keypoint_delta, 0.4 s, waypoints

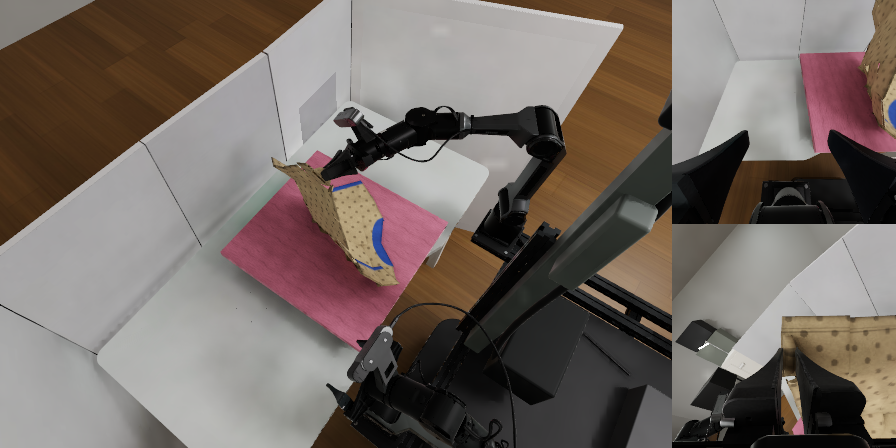R -24 690 534, -85 12 -51, -29 70 65, 12. L 22 855 179, -64 63 45, 59 2 81, 100. Camera 1116, 0 86 51, 100 0 0

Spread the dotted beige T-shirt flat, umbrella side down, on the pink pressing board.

R439569443498543514508525502 L500500500
